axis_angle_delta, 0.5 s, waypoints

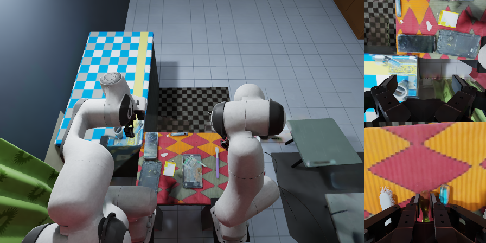R 330 -272 32, -2 -1 -100, -6 -100 1, 16. L 327 231 309, -3 -3 -100, -100 -2 3, 85. Camera -118 20 1156, 49 -2 -87, -1 -100 1

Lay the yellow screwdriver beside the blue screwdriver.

right position: 0.5 0.1 -0.7; rotation: 0.24 -0.77 0.59 1.3; gripper: 0.0
